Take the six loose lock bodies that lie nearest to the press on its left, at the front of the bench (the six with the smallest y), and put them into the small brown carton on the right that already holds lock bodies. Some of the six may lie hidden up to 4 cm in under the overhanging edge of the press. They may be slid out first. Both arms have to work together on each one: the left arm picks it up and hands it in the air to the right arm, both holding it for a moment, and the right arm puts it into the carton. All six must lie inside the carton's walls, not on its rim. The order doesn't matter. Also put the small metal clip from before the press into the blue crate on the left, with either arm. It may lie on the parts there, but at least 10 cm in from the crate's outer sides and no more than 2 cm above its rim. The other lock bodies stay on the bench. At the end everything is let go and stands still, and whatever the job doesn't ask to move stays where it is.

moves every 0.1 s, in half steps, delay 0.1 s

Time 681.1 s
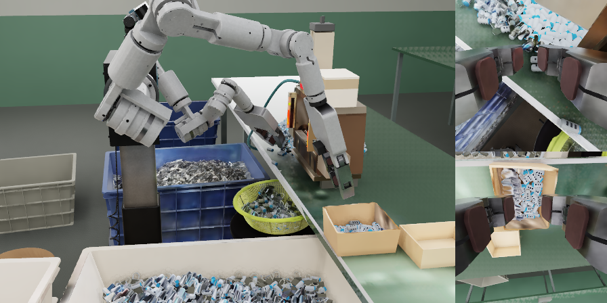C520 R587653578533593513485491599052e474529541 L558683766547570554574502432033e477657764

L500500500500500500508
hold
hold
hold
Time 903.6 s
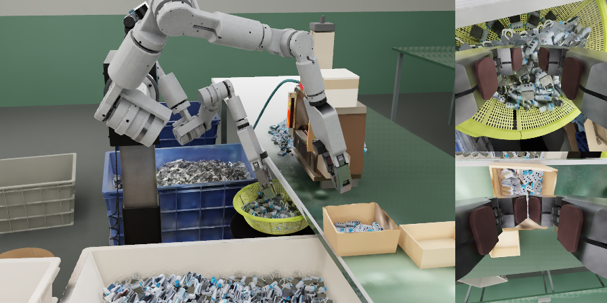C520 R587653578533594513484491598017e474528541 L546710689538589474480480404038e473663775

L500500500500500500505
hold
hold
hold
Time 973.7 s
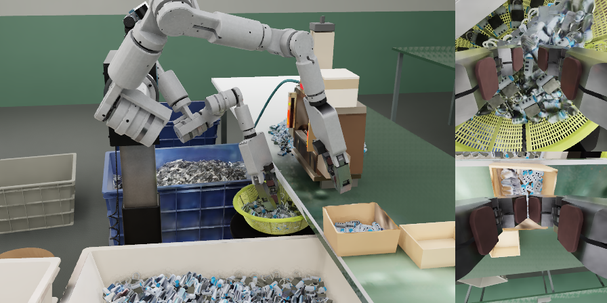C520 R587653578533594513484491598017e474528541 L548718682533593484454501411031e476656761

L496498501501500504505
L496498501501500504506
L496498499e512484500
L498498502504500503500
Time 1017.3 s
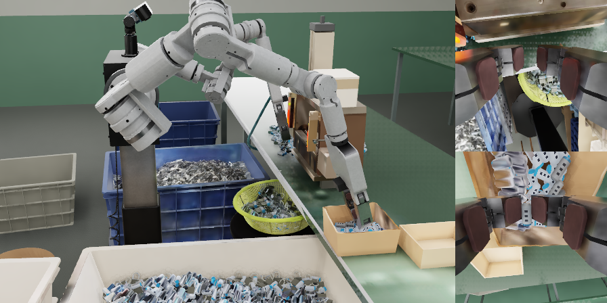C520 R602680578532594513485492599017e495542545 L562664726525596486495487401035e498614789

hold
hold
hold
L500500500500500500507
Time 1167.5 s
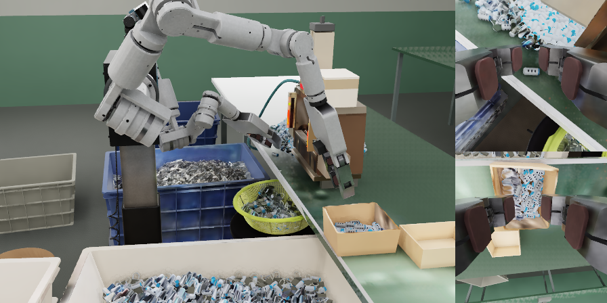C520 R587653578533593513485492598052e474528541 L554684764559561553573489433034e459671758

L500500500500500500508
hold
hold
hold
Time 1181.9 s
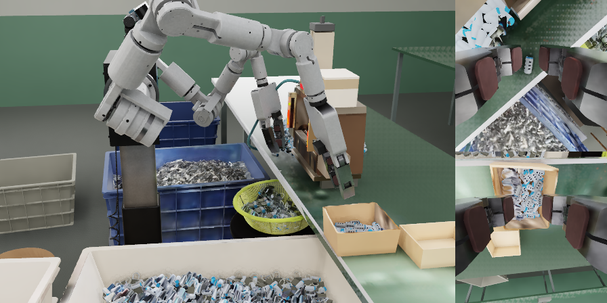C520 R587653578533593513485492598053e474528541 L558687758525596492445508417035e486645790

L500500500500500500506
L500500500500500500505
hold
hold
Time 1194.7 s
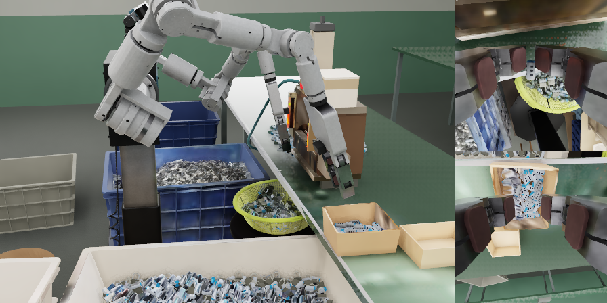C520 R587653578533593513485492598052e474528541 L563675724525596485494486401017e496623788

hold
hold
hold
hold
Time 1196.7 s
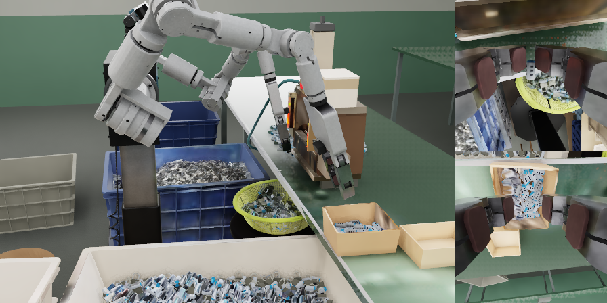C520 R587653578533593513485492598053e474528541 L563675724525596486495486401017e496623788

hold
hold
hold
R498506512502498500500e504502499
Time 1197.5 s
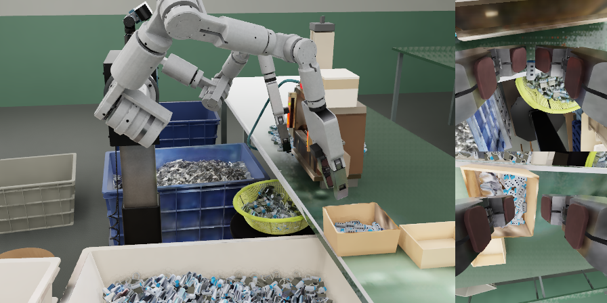C520 R583660592527594522476484596052e480532542 L563675724525596486495486401017e496623788

R437584697532466517500e578554517
R424580713538468518500e586568521
R412568730544470519500e588582521
R406554731548474519500e588596521
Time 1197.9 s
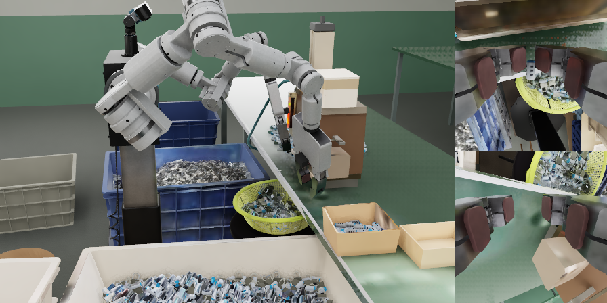C520 R569676636507586551457457580053e496544545 L563675724525596486495486401017e496623788

R409534725550480515500e582606522
R415514712552486516500e572614521
R427498698552494516500e564624521
R448488676550502515500e552628520
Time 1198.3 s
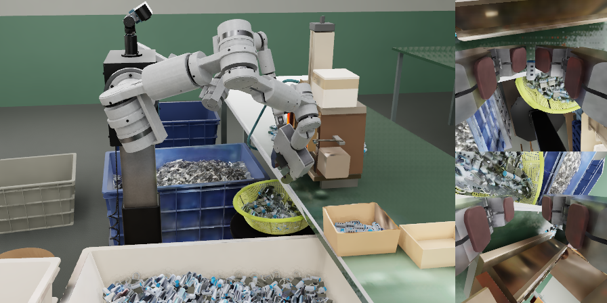C520 R551680684490560579454427550053e512566550 L563675724525596486495486401017e496623788

R464484648546508515500e540628518
R486482623540514514500e528622514
R502488597532516513500e516614512
R515492577528518514500e508606511
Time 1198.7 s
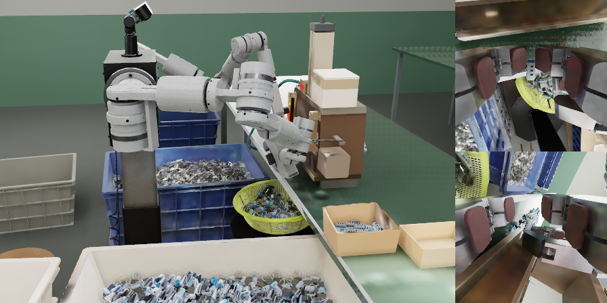C520 R546676714492530595464410526052e520591553 L563675724525596486495486401017e496623788

R518500555522518513500e501590508
R519506537515516510500e497570506
R517508525511512508500e495552503
R510504512506508503500e498530502
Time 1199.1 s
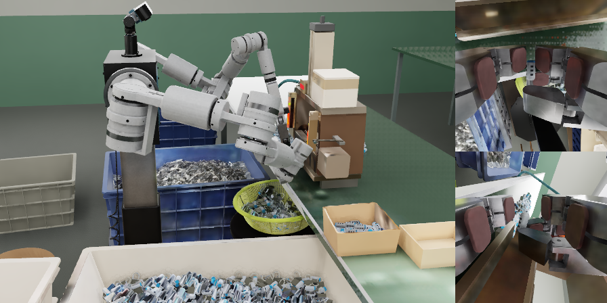C520 R551676725503516599473405516053e521608555 L563675724525596486495486401017e496623788

R504504503e498510500
hold
hold
hold
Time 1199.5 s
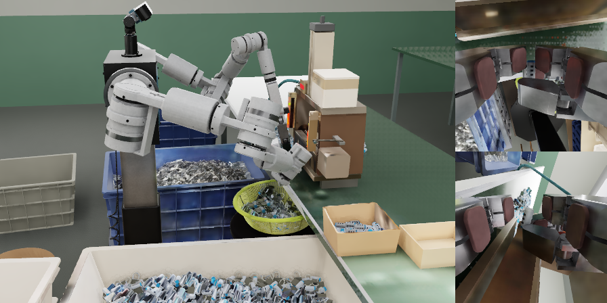C520 R553677726506514599475404515053e520612555 L563675724525596486495486401017e496623788

hold
hold
hold
hold
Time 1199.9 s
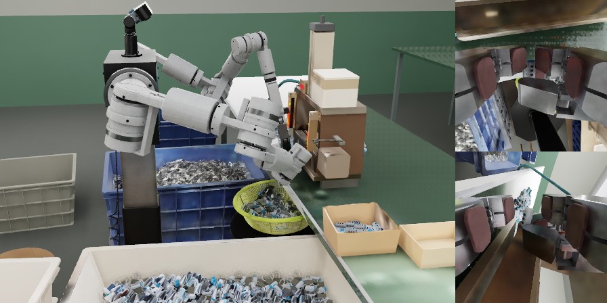C520 R553677726506514599475405515051e520612555 L563675724525596486495486401017e496623788

hold
hold
hold
hold
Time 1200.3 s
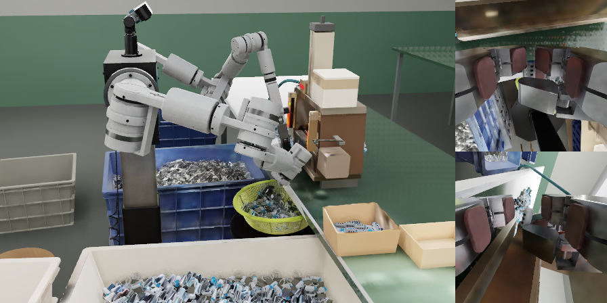C520 R553677726506514599475405515052e520612555 L563675724525596486495486401017e496623788

hold
hold
hold
hold
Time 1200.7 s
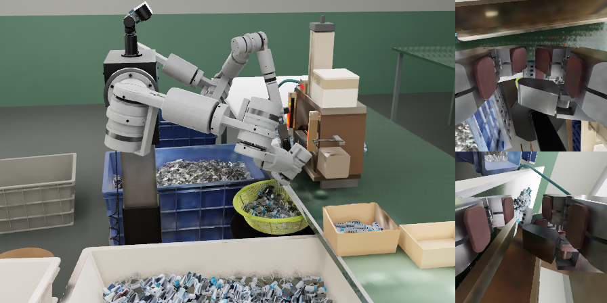C520 R553677726506514599475405515053e520612555 L563675724525596486495486401017e496623788

hold
hold
hold
hold
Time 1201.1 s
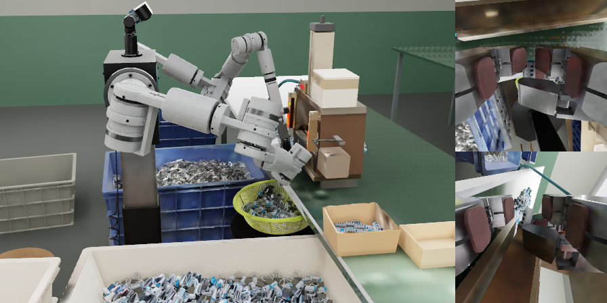C520 R553677726506514599475405515052e520612555 L563675724525596486495486401017e496623788

R502494498
R507490497
R504492499500500500488
R502498498500500500490
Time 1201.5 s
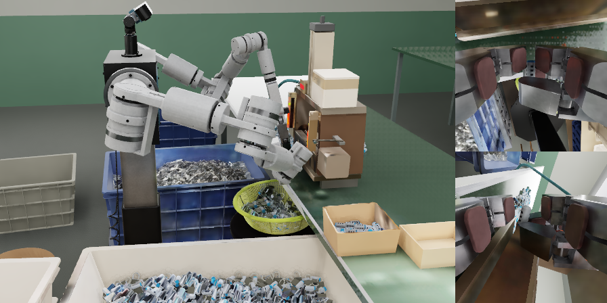C520 R553675726506514599474405515044e521611555 L563675724525596486495486401017e496623788

R500500500500500500494
R500500502500500500491
R500500502500500500491
R500500500500500500494
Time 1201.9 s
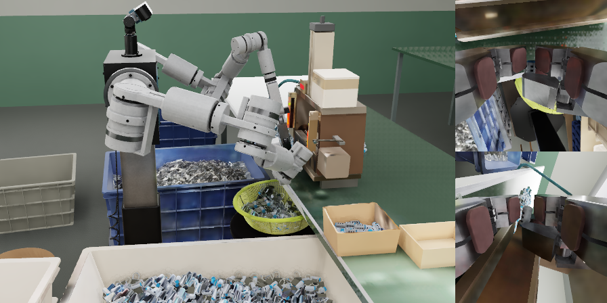C520 R554676726506515599475405516025e521611555 L564675724525596485495486401017e496622788

R500500500500500500496
R500500502500500500494
R500500502500500500505
hold
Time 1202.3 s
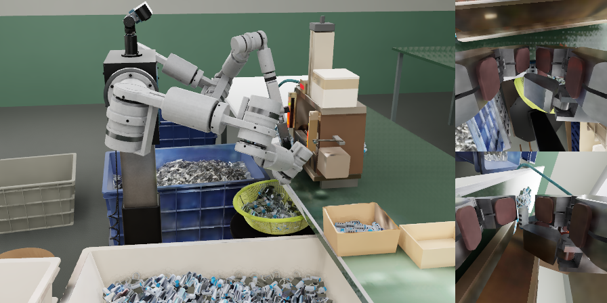C520 R553676726506515599475405516017e521611555 L564674723525596485495486401017e496622788

hold
hold
hold
hold
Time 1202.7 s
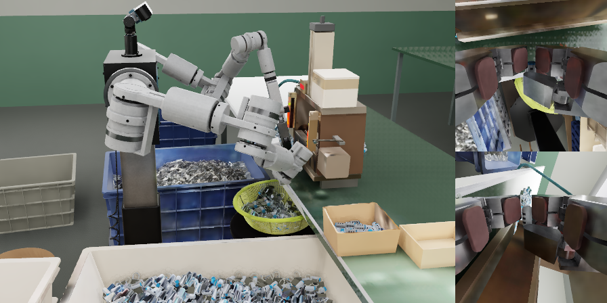C520 R554676726506515599475405516017e521611555 L564674723525596485495486401017e496622788

hold
L500500500500500500522
L498500500500500500522
L500498500500500500505
hold
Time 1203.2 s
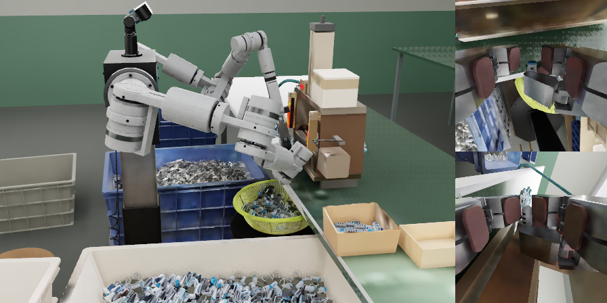C520 R554676726506515599475405516017e521611555 L563674724525596485495486401040e496622788

L500490500
L500482502
L500476502500500500507
L495474503
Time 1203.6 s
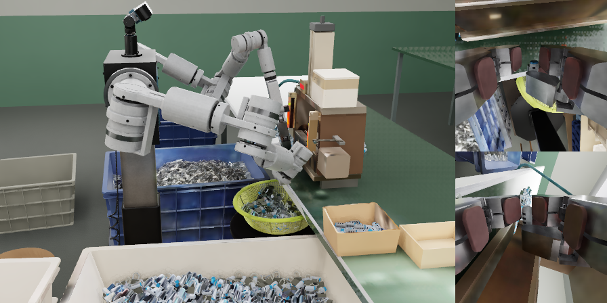C520 R553676726506515599475405516017e521611555 L563673725525596486495487401039e496621789

L495472505
L495470503
L495470503500500498505
L495470503500500498505
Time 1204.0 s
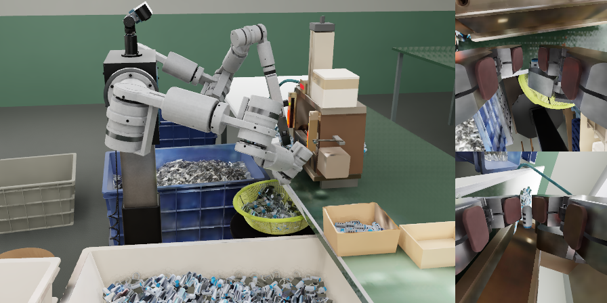C520 R553676726506515599475405516017e521611555 L562668726525596487495487401038e497617788

L498482502
L500494500
L500498500500500500507
hold
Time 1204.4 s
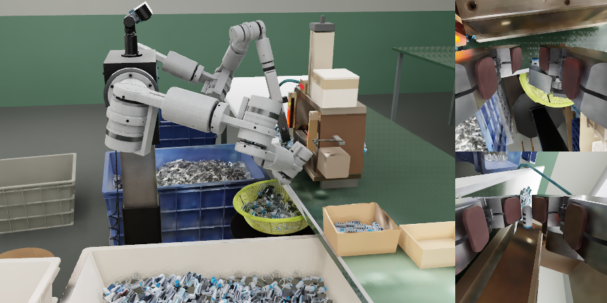C520 R553676726506515599475405516017e521611555 L562665727525596487495488401040e497616788

hold
hold
L500500500500500500509
hold
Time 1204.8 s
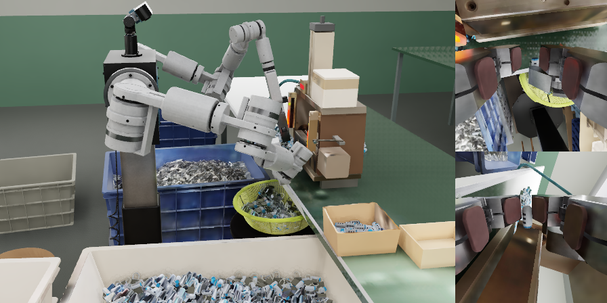C520 R553676726506515599475405516017e521611555 L562665727525596487495488401040e497616788

hold
hold
L500500500500500500505
hold
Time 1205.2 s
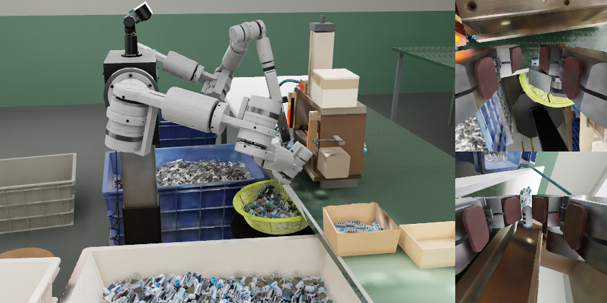C520 R553676726506515599475405516017e521611555 L562665727525596487495488401040e497616788

hold
L500500500500500500505
L500500500500500500506
hold
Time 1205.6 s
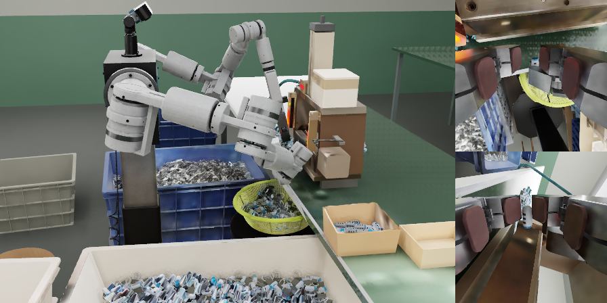C520 R553676726506515599475405516017e521611555 L562665727525596487495488401040e497616788

hold
L500500500500500500505
hold
hold
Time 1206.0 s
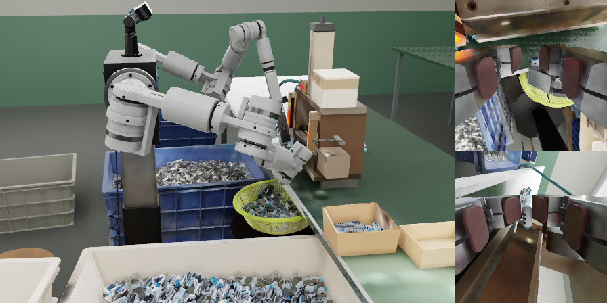C520 R553676726506515599475405516017e521611555 L562665727525596487495488401039e497616788

hold
L500500500500500500505
L500500500500500500505
hold
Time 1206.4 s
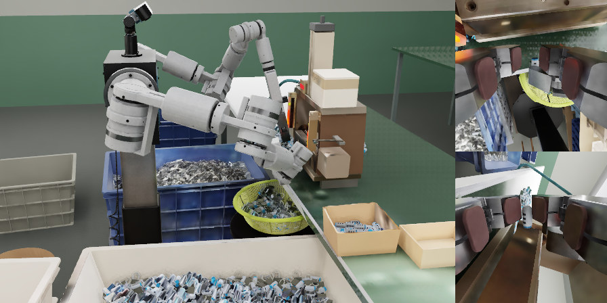C520 R553676726506515599475405516017e521611555 L562665727525596487495488401039e497616788

hold
L500500500500500500506
hold
hold
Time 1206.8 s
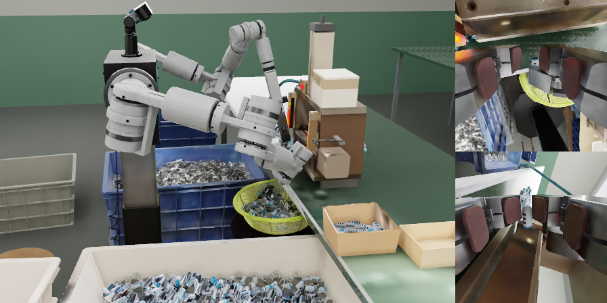C520 R553676726506515599475405516017e521611555 L562665727525596487495488401039e497616788

hold
L500500500500500500507
hold
hold
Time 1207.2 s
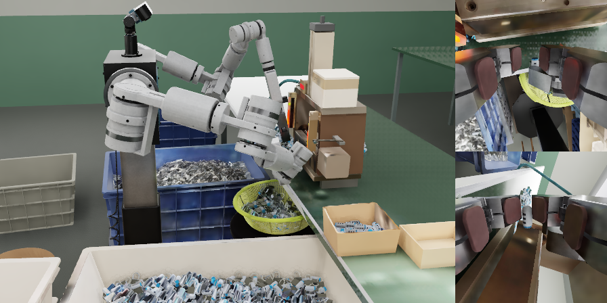C520 R553676726506515599475405516017e521611555 L562665727525596487495488401038e497616788

hold
L500500500500500500508
hold
hold
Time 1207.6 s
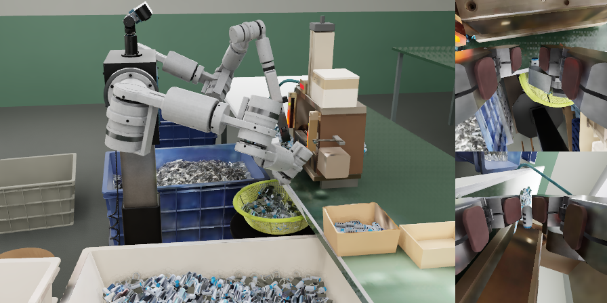C520 R553676726506515599475405516017e521611555 L562665727525596487495488401037e497616788

hold
L500500500500500500507
hold
hold
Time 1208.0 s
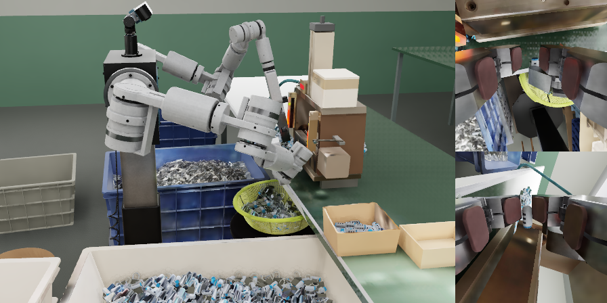C520 R553676726506515599475405516017e521611555 L562665727525596487495488401036e497616788

hold
L500500500500500500506
hold
hold
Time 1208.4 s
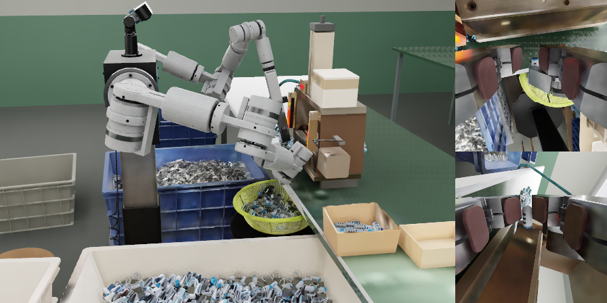C520 R553676726506515599475405516017e521611555 L562665727525596487495488401035e497616788

L500500500500500500506
L500500500500500502505
hold
hold
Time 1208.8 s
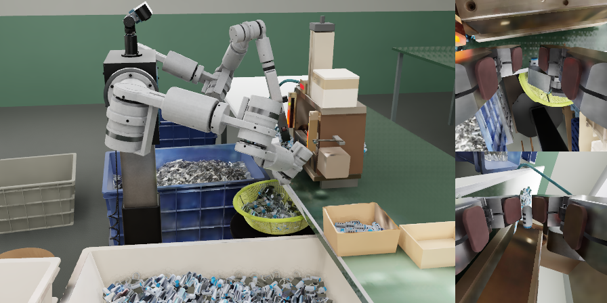C520 R553676726506515599475405516017e521611555 L562664727525596486495487401035e498615788

L500500500500500500507
hold
hold
hold
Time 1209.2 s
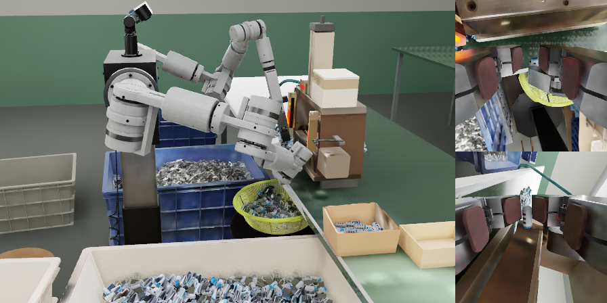C520 R553676726506515599475405516017e521611555 L562664727525596486495487401034e498615788

L498500498500500500507
hold
hold
hold
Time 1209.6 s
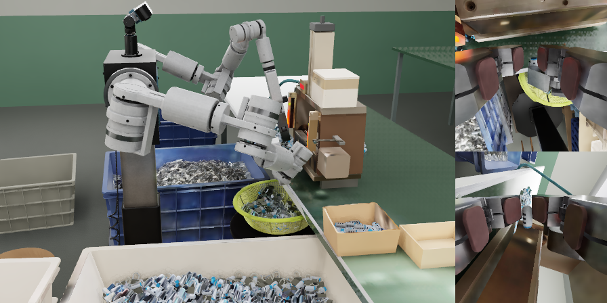C520 R553676726506515599475405516017e521611555 L562664726525596486495487401033e498615788

L500500500500500500507
hold
hold
L500500500500500500506
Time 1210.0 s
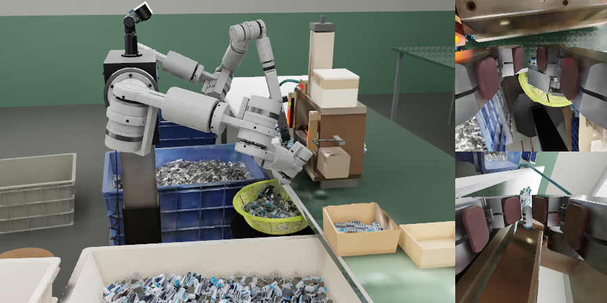C520 R553676726506515599475405516017e521611555 L562664726525596486495487401034e498615788

hold
hold
hold
L500500500500500500507
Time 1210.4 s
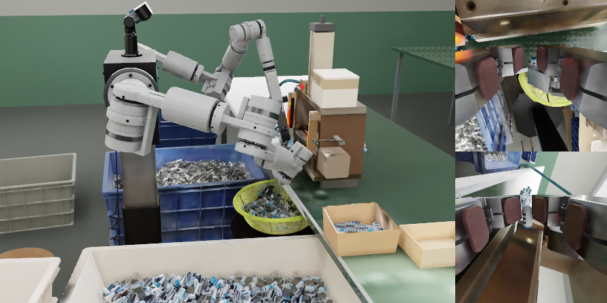C520 R553676726506515599475405516017e521611555 L562664726525596486495487401036e498615788

hold
hold
hold
L500500500500500500508
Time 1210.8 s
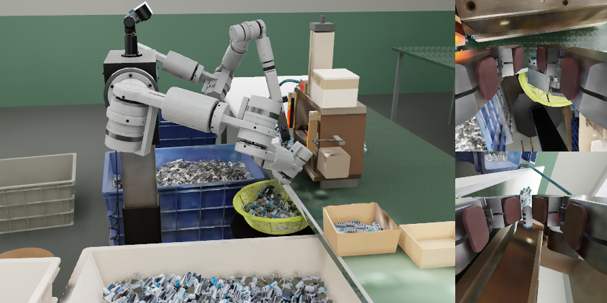C520 R553676726506515599475405516017e521611555 L562664726525596486495487401035e498615788

hold
hold
hold
L500500500500500500507
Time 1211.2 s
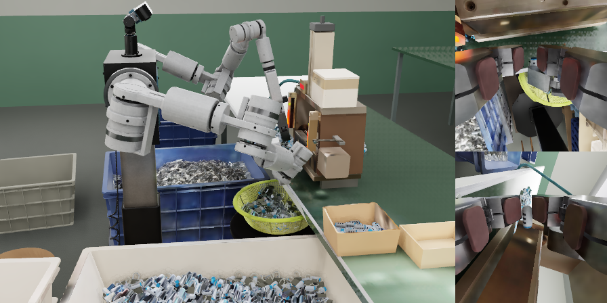C520 R553676726506515599475405516017e521611555 L562664726525596486495487401036e498615788

hold
hold
hold
L500500500500500500507
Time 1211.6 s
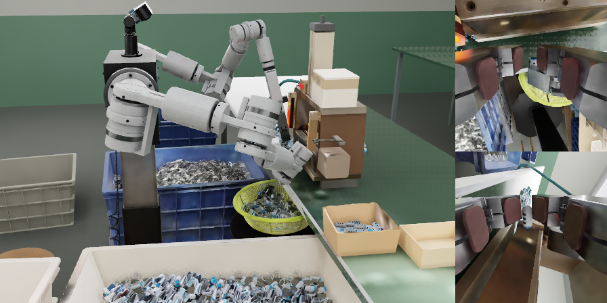C520 R553676726506515599475405516017e521611555 L562664726525596486495487401036e498615788

hold
hold
L500500500500500500505
hold
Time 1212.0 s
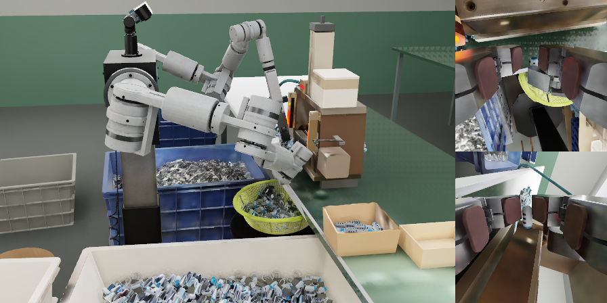C520 R553676726506515599475405516017e521611555 L562664726525596486495487401039e498615788

hold
hold
L500500502500500500507
hold
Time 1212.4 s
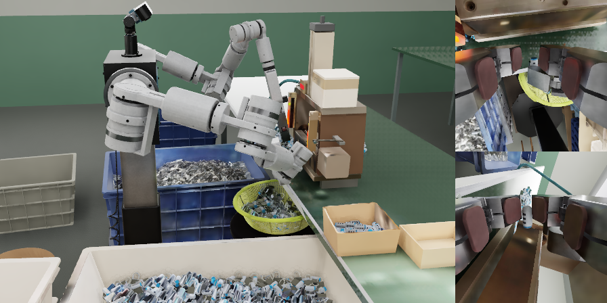C520 R553676726506515599475405516017e521611555 L562664726525596486495487401040e498615788

hold
hold
L500500500500500500509
hold
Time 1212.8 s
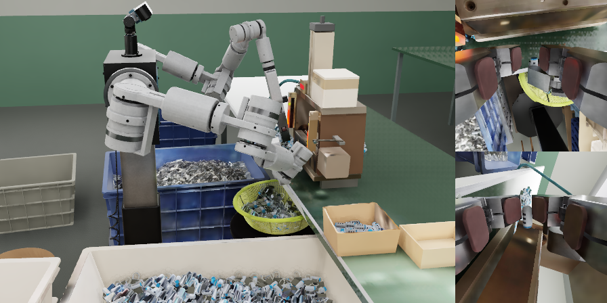C520 R553676726506515599475405516017e521611555 L562664726525596486495487401040e498615788

hold
L500500500500500500505
L502498500500500500506
L500500500
